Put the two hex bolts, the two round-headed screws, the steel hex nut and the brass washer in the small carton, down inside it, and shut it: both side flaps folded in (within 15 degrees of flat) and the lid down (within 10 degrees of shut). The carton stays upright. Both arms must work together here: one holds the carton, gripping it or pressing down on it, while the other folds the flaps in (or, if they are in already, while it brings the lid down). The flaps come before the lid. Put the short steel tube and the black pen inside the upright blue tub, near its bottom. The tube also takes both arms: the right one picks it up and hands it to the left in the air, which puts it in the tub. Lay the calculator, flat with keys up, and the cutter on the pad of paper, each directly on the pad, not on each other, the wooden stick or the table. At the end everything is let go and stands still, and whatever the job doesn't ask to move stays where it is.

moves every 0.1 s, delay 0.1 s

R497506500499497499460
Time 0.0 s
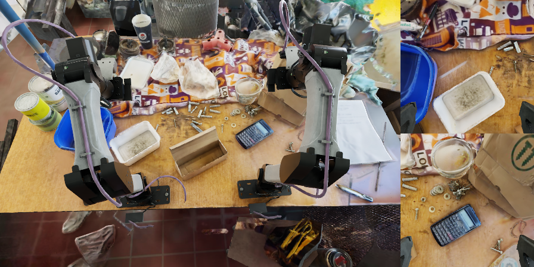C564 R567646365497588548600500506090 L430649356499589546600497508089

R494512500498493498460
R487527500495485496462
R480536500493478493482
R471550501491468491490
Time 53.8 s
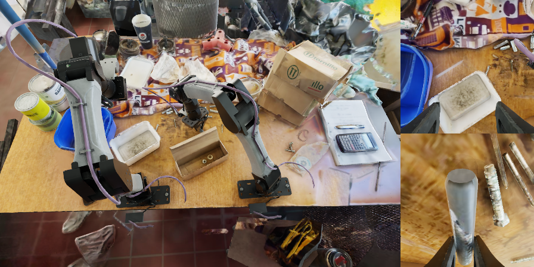C564 R499714359518597484568499573015 L433651357503590544599493507046

R495455499484519520500 L546511517493504478500
R496449499479527529500 L548510517493504476500
R492441500477531535500 L549509517493504475500
R487438499477530538500 L549509517492504475500
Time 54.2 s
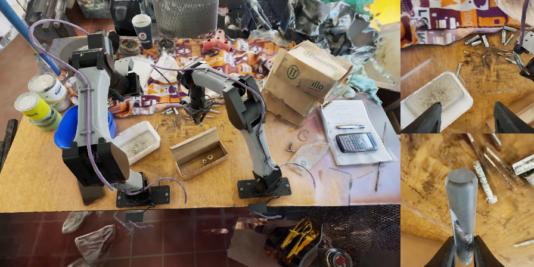C564 R498703363495596472579521558015 L446656362522591535597475504045

R484439498478528539500 L550509517492504475500
R488445498479525535500 L550508518493504475500
R492451499480523532500 L550506519493504474500
R496460498483519528500 L550506520494504474500
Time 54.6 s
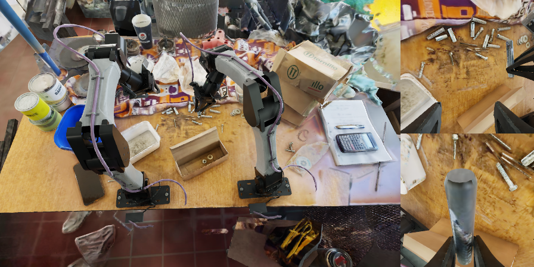C564 R497687366454582466579555528015 L459661367543587524589455504045

R497466498485515524500 L550506520494504474500
R496472499489511520500 L550505520494504474500
R495476500493508517500 L550505519493505474500
R495483498495505512500 L544504517493504477500
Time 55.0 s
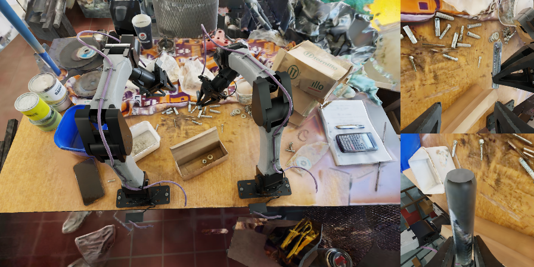C564 R498679367434567466569572508015 L473665372561578515578438505045

R495487497497503509500 L539502515494504479500
R495489498498502507500 L530497512497502483500
R496491498499501506500 L523494509499502486500
R497492498499501505500 L516493506499501490500
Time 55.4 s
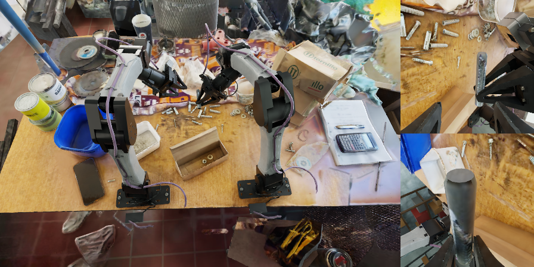C564 R498678367431563466566575504015 L483668376573568508567426507045

R497492498499501505500 L511494503499501492500
R498493498500501504500 L508496501498501494500
R499495499500501503500 L507496501499501495500
R499498500 L506497500499501496500
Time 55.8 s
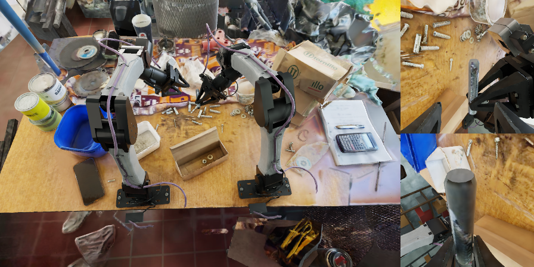C564 R497676366428561466564577504015 L485668377576564509564423507045

R500500501 L506497500499501496500
L505498500499501497500
L503498500
L502498500
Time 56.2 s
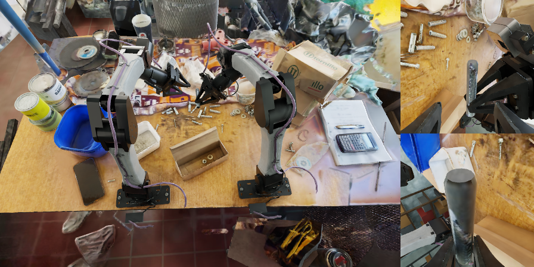C564 R497675366427560467562578503015 L486667377578562508562422507045

hold
hold
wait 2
L504504500
L509508500
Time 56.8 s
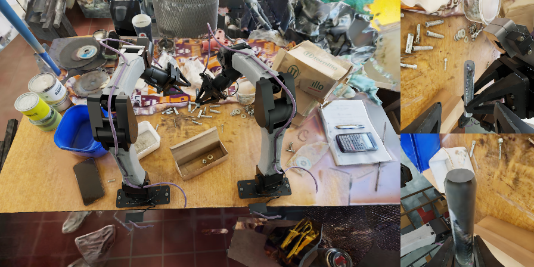C564 R497675366427560467562578503015 L487667377578562507561421507045

L516514501
L521521502
L522524503
L521523505
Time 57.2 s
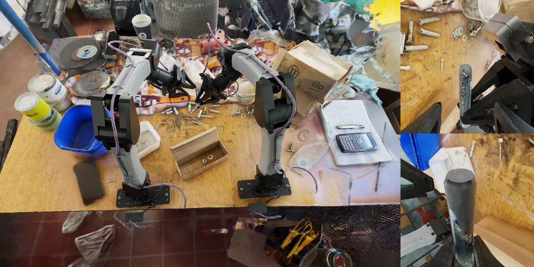C564 R497675366427560467562578503015 L492670376579561505561421507045

L515519507
L511516506501498502500
R498500500 L506512504
R498500501 L503511501
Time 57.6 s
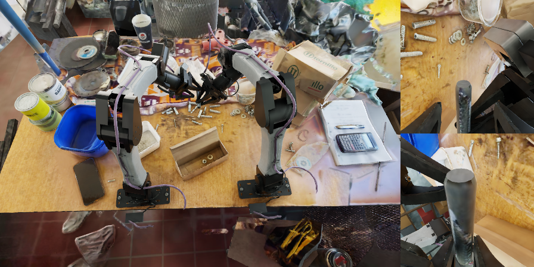C564 R497675366427560467563578503015 L497673378579561507560421507045

L501511499
L501510498
L501511498499500502495
L500511498499500502495
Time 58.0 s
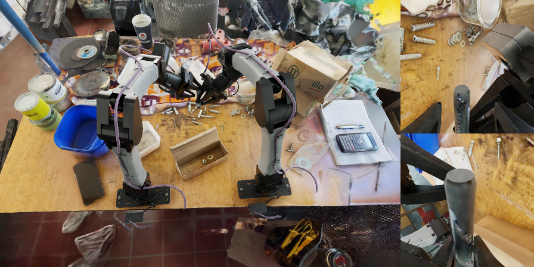C564 R497675366427560467563578503015 L498674378579561508560421507044

L500509498499500502490
L499506498499500502490
L499504500500500501490
L498502500500499501490
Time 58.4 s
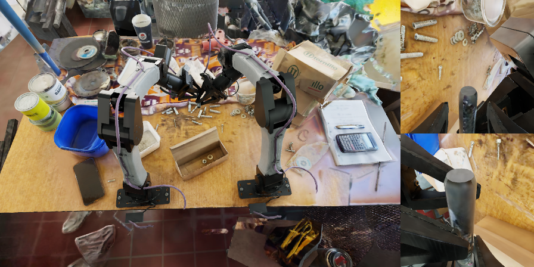C564 R497675367427560467563578503015 L499676378579561506561421508031

L498501501501499501490
L498500502501499501490
L498498502501500500490
L497498501501499500490
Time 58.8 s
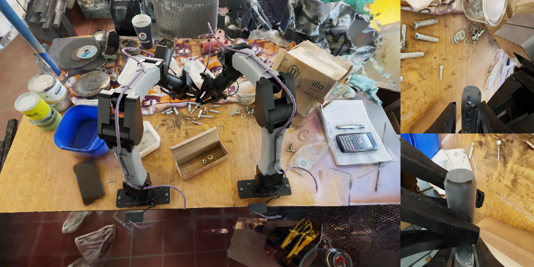C564 R497676367427560467563578503015 L499676377578562506561421507017

L497499501500499501492
L498499500500499501492
L498499500500499501495
L498499500500499501505
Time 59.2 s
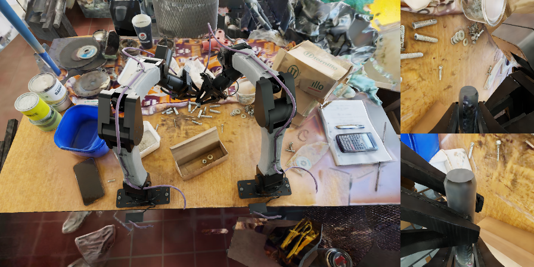C564 R497676367427560467563578503015 L499676377579562506561421507014

L498499500
L498499500
L498499500
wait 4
R500500499500500500523
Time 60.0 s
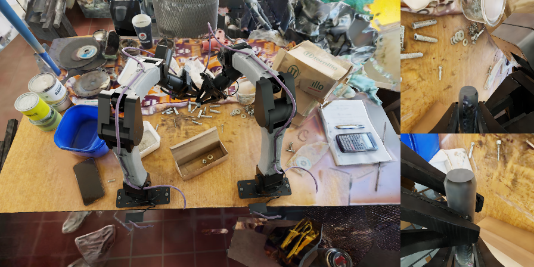C564 R497675367427560467563578503015 L499676377579562507561421507014

R500500499500500500523
R500500499500500500515 L501498500
L504496499501502497500
L505495499501502496500
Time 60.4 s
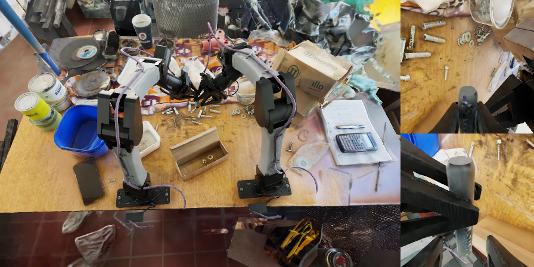C564 R497675367427560467563578503037 L497677378576565508564424510014

L505495499501502496500
R505497502 L505495499501502496500
R509494504 L505496500502502497500
R518486507 L504497500502502498500
R527481510 L503498501
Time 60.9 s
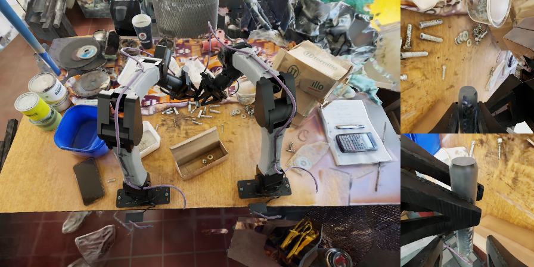C564 R498674367427560467562578504037 L498677377577563507563423509014

R544480507506503493500 L495499499501500500500
R555483501511505485500 L488500497500499502500
R569486490520508475500 L473501491498497505500
R578481483528510468500 L460503487496495508500
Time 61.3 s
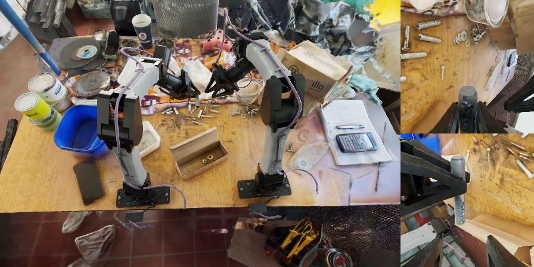C564 R510667371428565476566575505037 L497676378578563507562422508014

R583482481532513464500 L442505480494493513500
R585486488534515463500 L431508475492492517500
R582494495531516464500 L420512469490491520500
R579498500528516465500 L415514464488491522500
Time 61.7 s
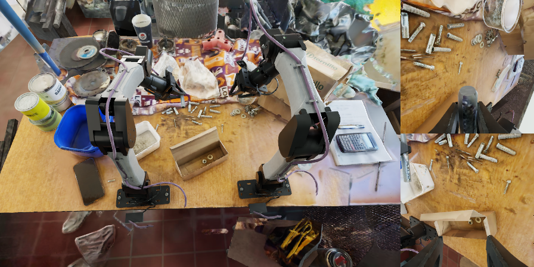C564 R532657361449586508586549516037 L480675376572568513567427515014

R570498504525514468500 L414516461487491523500
R564496506524512471500 L414516459486492523500
R554495507521510475500 L415514458486493523500
R548494508518509478500 L414512458486493523500
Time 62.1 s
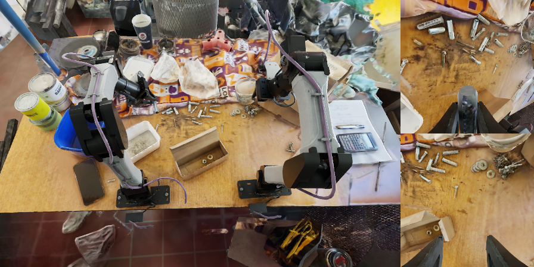C564 R551655357476591533597521512037 L453678369556581517575441530014

R537495509514507482500 L414509460486494523500
R530496510511506486500 L414506462486494523500
R521499510508504490500 L414507463485494523500
R515499510506503492500 L415511462484493521500
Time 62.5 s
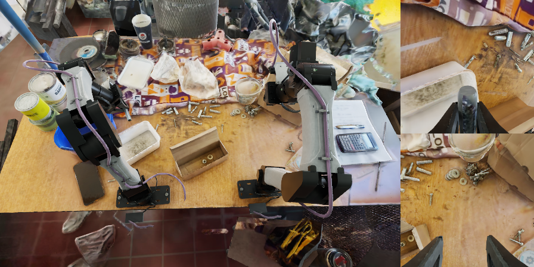C564 R559653356490589544599507508037 L425679362537591518581459543014

R511499510505503494500 L420514463483493519500
R510499510504503495500 L425514465483494518500
R509499509504503495500 L438517470484495516500
R509500509504503495500 L447522474485495515500
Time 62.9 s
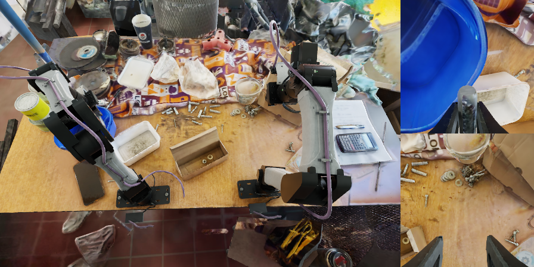C564 R560653356492589545600505508037 L401681354518597513581478554014

R508500508503502496500 L464534480487495514500
R505500505502501497500 L475544485488495513500
R503499503 L485553488489495510500
L486551492491496509500
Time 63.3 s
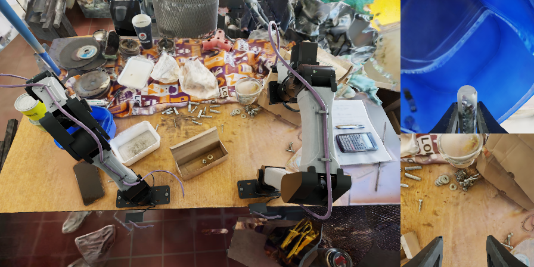C564 R562653358496588547600501507037 L392691350508600506580490559014

L485549496494497507500
L487551497495497506500
L489549496495498504500
L490545495495498504500
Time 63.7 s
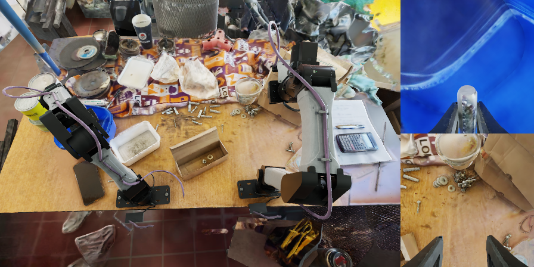C564 R563653358497588548600500507037 L391704349504600505580494560014

L489535496495498504500
L491527495495498504500
L493519494494498503500
L495514491494498503500
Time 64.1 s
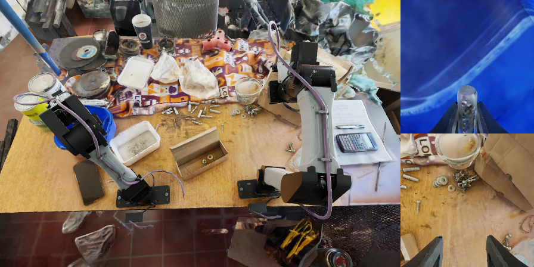C564 R563653358497588548600500507037 L389713351503600506580494560014

L496511490493498502514
L498511488493498501513
L498510488492498501509
L499510488492498501500
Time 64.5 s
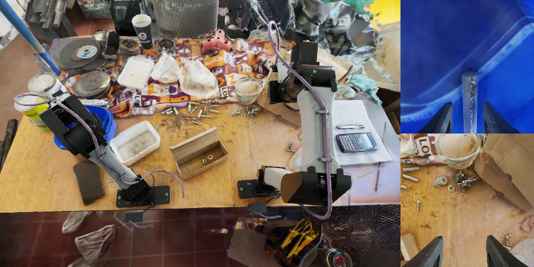C564 R563653358497588548600500507037 L389714351501600507580495560026

L500509489493498500500
L500507491495499500500
L501503494497499500500
L501503495497500500500
